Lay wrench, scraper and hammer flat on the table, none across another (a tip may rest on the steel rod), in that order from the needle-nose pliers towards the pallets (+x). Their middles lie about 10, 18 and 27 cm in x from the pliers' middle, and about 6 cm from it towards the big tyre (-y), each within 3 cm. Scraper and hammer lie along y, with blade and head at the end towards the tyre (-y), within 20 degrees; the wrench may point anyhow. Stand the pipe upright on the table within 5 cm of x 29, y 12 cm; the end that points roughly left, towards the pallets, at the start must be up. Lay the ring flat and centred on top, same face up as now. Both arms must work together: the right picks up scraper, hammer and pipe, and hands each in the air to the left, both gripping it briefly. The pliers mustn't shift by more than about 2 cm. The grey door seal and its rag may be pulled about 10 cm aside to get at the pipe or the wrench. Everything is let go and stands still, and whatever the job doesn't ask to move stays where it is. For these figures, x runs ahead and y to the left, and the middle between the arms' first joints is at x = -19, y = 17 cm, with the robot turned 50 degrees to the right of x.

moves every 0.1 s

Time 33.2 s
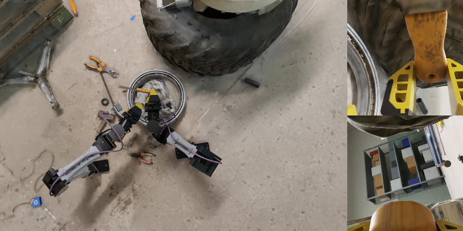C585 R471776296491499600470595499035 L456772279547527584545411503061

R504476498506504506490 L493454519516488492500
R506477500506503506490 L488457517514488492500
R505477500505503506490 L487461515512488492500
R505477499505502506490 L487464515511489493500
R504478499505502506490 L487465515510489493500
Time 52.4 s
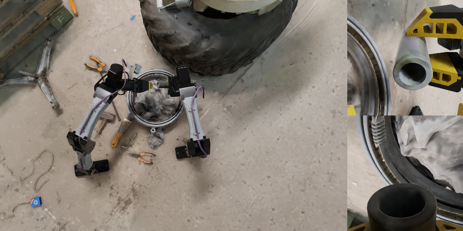C585 R492791307455585527497528404034 L469777305588546511547416473062

R501498500 L500497499
L500497499
L500497499
L499497499
L499498499
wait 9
L504498501502499499500
L508497502503498499500
L518500501503498499500
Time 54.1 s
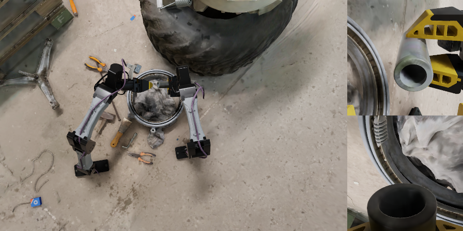C585 R492790307455585527497529404034 L469777305588546512547416473062

L526505499503498499500
L535513498502499500500
L538521500500500501500
L533528503
L528534508497499502500
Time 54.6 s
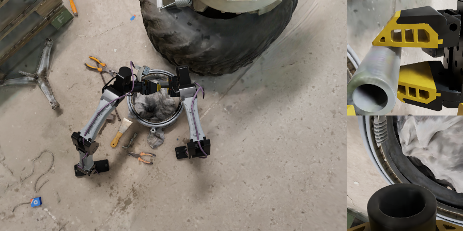C585 R492790307455585527497529404034 L480776302589543512545416469062

L519534508496499503500
L514529508497499503500
R497499499 L511526506498499503460
R497499498499498503490 L510525504498499503460
R496499498499498503490 L511525503498500502460
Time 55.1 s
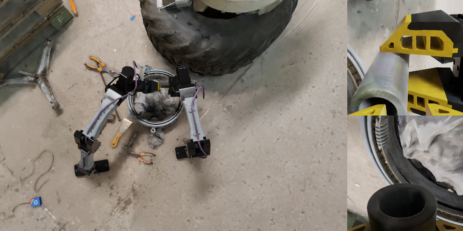C585 R492791307456585528497529404034 L481778304589545513546416470019

R498500499 L511524503498500502476
L511523501497501501487
L511521499498502501491
R497501499 L509520499498501502491
R495500498 L507519498497501503491
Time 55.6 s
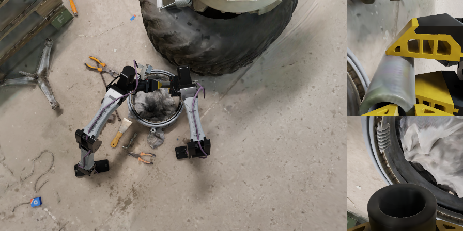C585 R494791307457586528496530405034 L482779305589543513545416470009

R494500498499498503490 L506518498497500503491
R494499498499498502490 L506518498497500503491
R493499498499498503490 L505518498497500503491
R493499498499498503490 L505518498497500503491
R493499498499498503490 L505518497497500503491
R493499498499498503490 L505518497497500503491
R493499498499498503490 L505518498497500503491
R493499498499498503490 L505518498497500503491
R493499498499498503490 L505518498497500503491
R493499498499498503490 L505518498497500503491
R493499498499498503490 L502516495496501504514
R493499498499498503490 L499514493495501505506
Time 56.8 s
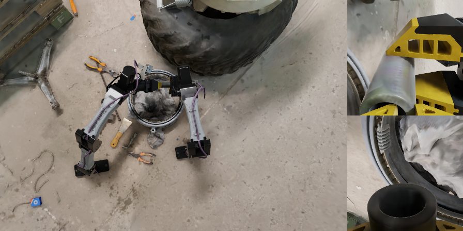C585 R494791307457586528496529404034 L483779305589543512545416470014

R493499498499498503490 L495507494496501504500
R495498499 L489499497497501504500
R496498501 L486495497498501503500
R498499501 L483493498
R501500502 L482493499501501500500
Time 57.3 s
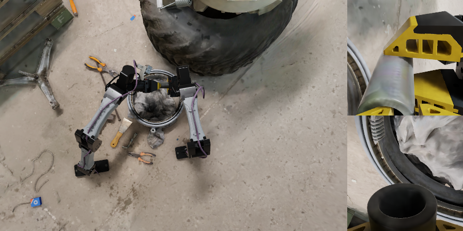C585 R491790306453585526497528404034 L481779304588545510547416472015

R503500502 L481493500
R503501502 L480495499501500500540
R504501502 L478497499501499501540
R504500502 L478501500500498502531
R504499502 L479506501499497503510
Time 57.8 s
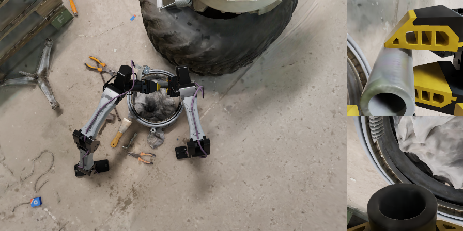C585 R491791307452584526498528404034 L478779304589545509545415472060

R505500501 L483500500501498502505
R506501500501502497490 L486492500502498501500
R506501500500502497490 L487485501504498500500
R506502499500502497490 L488483501504498500500
R505501499500501497490 L488483501504498500500
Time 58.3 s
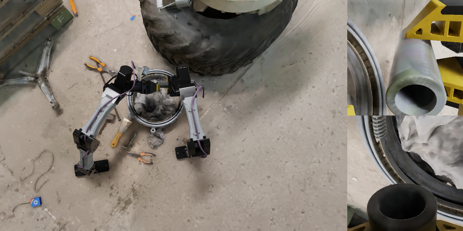C585 R491790307453584526498529404034 L477782303588546508547415474063

R504501499 L488484501504498500500
R503501498 L488485501504498500500
R502500498 L491489500
R501500498 L496496499
R500500498 L500503499
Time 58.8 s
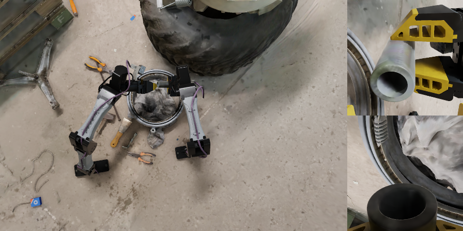C585 R492791307455585527497529404034 L474777304589545512546416470063

R500499498 L501508499
L501507499
L502506500
L502503500
L502502500
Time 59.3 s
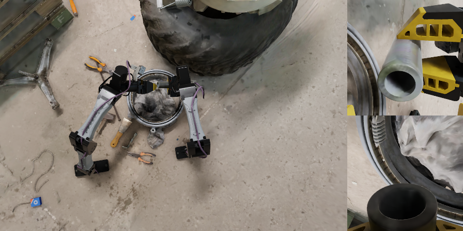C585 R492791307455585526498529404034 L474778303588546512547417472063

L502502501
L501502501
L501502501
L501502501
L501502501
L501502501
L501502501
L501502501
L501501501
L500502502
L500501502
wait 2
L501498500
L501497500
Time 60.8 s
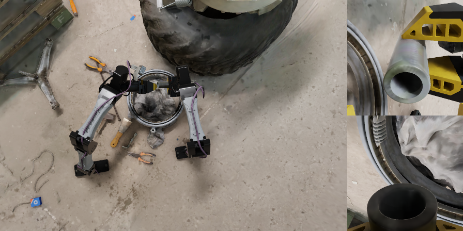C585 R492791307455585527498529404034 L474779304588546511547416472063

L500497500
L501498502
L502500504501499499500
L505505505
L507510505
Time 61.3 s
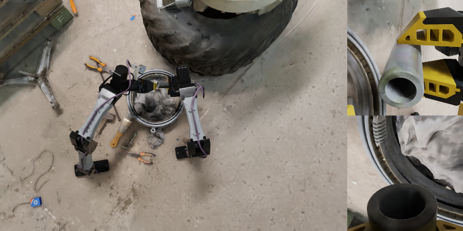C585 R492791307455585527498529404034 L475778305588545512547416471063

L510514505
L514515503498498501500
L517512501
L519509501
L518505501
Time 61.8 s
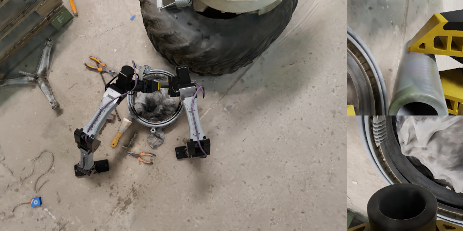C585 R492791307455585527498529404034 L480783305588546512548417472063

L516504501500500499500
L511503501
L507502501
L504502500
L503501500
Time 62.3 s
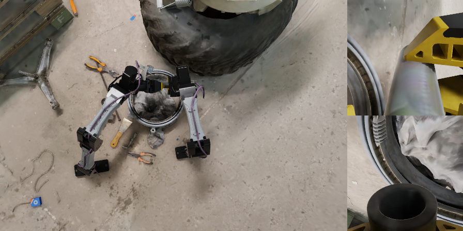C585 R492791307455585527498529404034 L483784306588546512547416472063

L502501500
L502501500
L502501499
L502501499
L502502499
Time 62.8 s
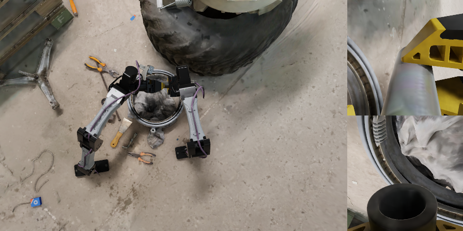C585 R492791307455585527498529404034 L483784306588545512547416472063

hold
L499502500
L499502500
L499503500
L499503500
L499502500
L499502500
L499502500
L499502500
L499502500
L499502500
L500502499
L500502499
hold
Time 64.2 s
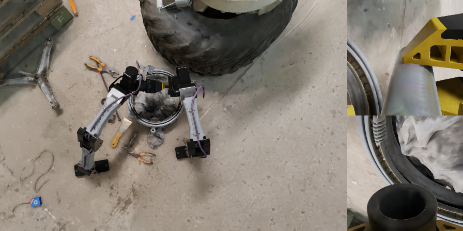C585 R492790307455585527498529404034 L484784306588545512547416472063

hold
hold
L500500500500500500460
L499500500500500500460
L500500500500500500460
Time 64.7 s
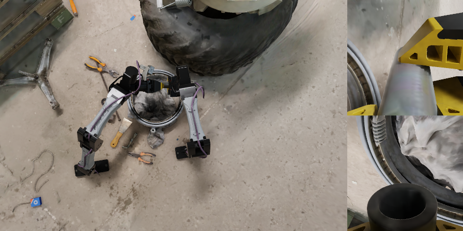C585 R492791307455585526498529404034 L484784305589545512546416472034

L499502500499500501466
L500502500499500501466
L499502500499500501466
hold
hold
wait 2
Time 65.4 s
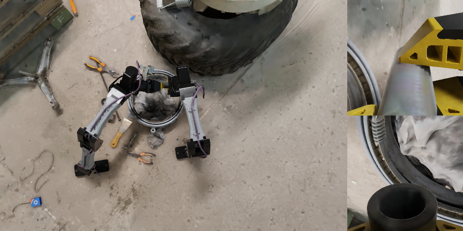C585 R492791307454585526498528404034 L484784305589545511546416472034

hold
hold
R502506498498501499536 L502489501504500498490
R504512495495501497536 L503477501507501495490
R504510493495501497531 L503477501507501495490
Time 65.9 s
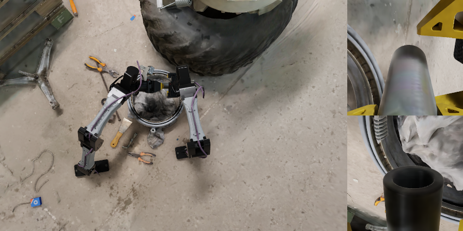C585 R491790307454584527498529404067 L483787305587549511550417476034

R505510490493500497500 L504468501509502492490
R508504486493500497500 L502462501511503491490
R511498482492499498500 L500462501511503490490
R516491478493499498500 L496465499510504492490
R521485477493499498500 L491468497509504493490
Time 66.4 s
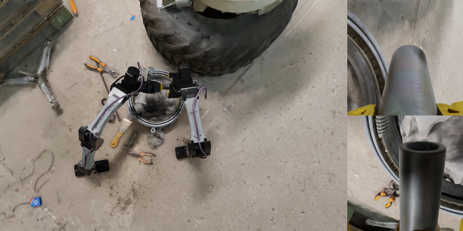C585 R493785306453584527498530405068 L482791305585551510552418478034

R525483477494498498500 L478468494509504496490
R527484479494497498500 L466470491508503500490
R530491482493498498500 L447463485508503504490
R533496485493498498500 L436451480510503507490
R530504489492499498500 L425441478513503508490
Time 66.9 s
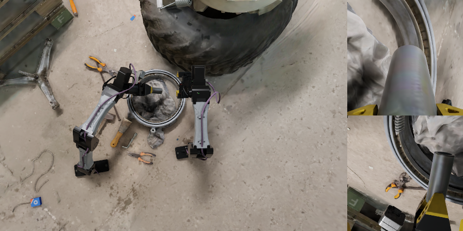C585 R505772304452581533497536407068 L465799302576565506565425485034

R527510493491499498500 L420441477514503510490
R518517495490499498500 L417451476514503512490
R513520496490500498500 L417464475512503514490
R507521495490500499500 L416476475510503516490
R504520494490500499500 L417483476509503518490
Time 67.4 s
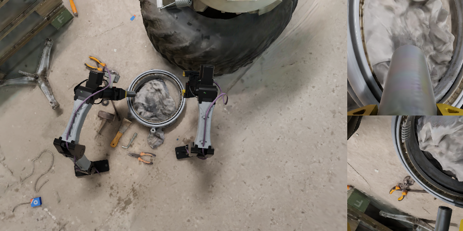C585 R511770305453581534497537407068 L431792295559580509580443483034

R503520494490500499500 L417487477508503519490
R503520494490500499500 L417490477508504520490
R503520494490500499500 L418494478507505521490
R503520494490500499500 L418497479506505522490
R503518495490500499500 L419502482506505523490
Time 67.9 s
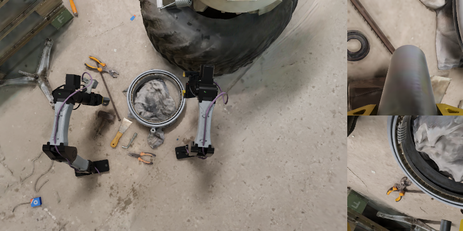C585 R511772304453582531497534406068 L397799289534594507593468484034

R502515496492500499500 L419505482504505524490
R502510497495500499500 L421507483504505523490
R502505497 L422508485503505522490
R502502498 L430508488503504519490
L438507493504503517490
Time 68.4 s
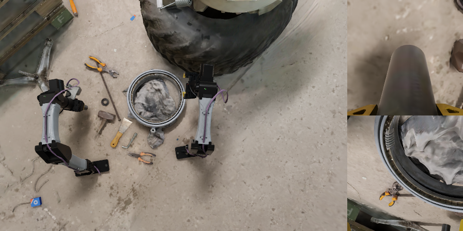C585 R511775303453584526498528404068 L366809281508600499598491483034

L454509498506502512490
L467512500506502509490
L480516502506501505490
L488517504506501504490
L494516504506501502490
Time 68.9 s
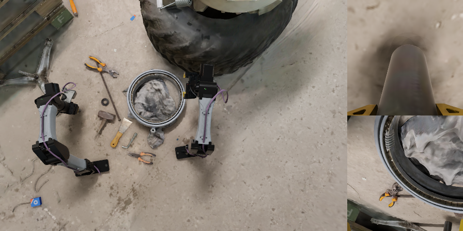C585 R511775303453585526498528404068 L356819279500600497598499482034

L497516503505500501490
L498512503504500501490
L498508503504499501490
L498503503504499501490
L498503502504499500490
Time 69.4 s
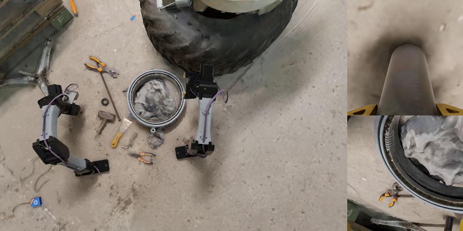C585 R511775303453585526498528404068 L356824278500600497598499481034

L498503502504499500490
L498503502504499500490
L498503502503499500490
L498503502503499500490
L498503502503499500490
L498503502504499501490
L498502502504499501490
L498503502504499500490
L498503502503499500490
L498503502503499500490
L498503502503499500490
L498503502503499500523
L498502502503499500523
L498502502504499500521
hold
L500497501
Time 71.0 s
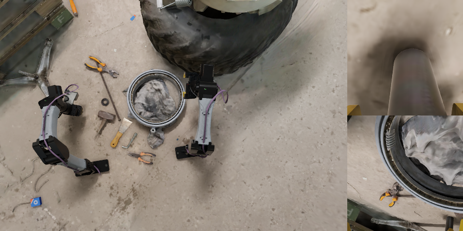C585 R511775303454585526498529404068 L356826278500600498598500482055

L501495501
L501494501
L503491495499500500500
L505488491497500499500
L506477488496500499500
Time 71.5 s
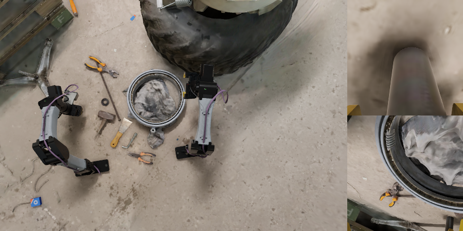C585 R511775303454585526498529404068 L356825277500600497598499482055

L507467487496501499500
L512456499500504501500
L516451508503508502500
L531462521505516502510
L543475527506522502510
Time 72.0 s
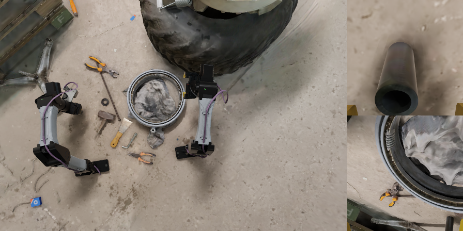C585 R511775303454585526498529404068 L362811281499600502596501473062

L559498528503528501506
L567516529501532501500
L567532526497531501500
L562539524496529501500
L547533518497522500500
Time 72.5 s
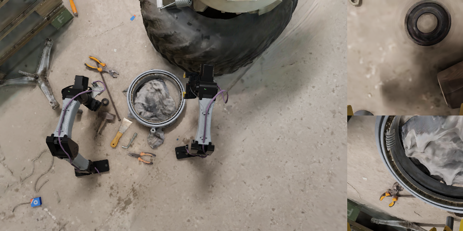C585 R511775303454585526498529404068 L388818289500600501578501438065

L536525515498516500500
L521514511500510500500
L512508509500505500500
L506505506
L505504505
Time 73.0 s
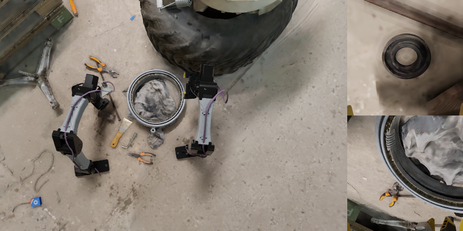C585 R511775303454585526498529404068 L394822291500600500571500430065

L504505504
L503505504
L503505503
L503505503
L503505502
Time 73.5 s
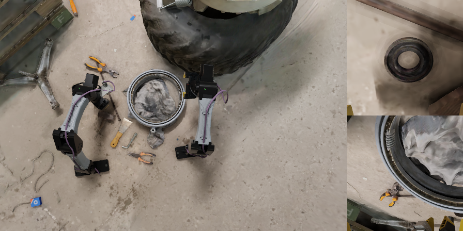C585 R511775303454585526498529404068 L394823292500600500571500430065

L502503501
L502500500
hold
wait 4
L501508505503500500500
L502516511506500499500
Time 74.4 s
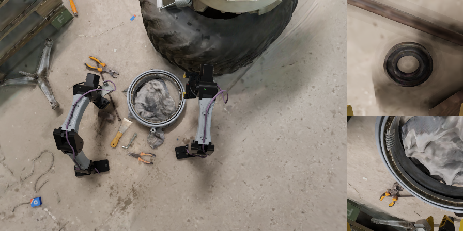C585 R511775303454585526498529404068 L395824293500600501571500429065

L501531508505500499500
L500543501502500500500
L499543496499500500500
L499538495498500501500
L499525497
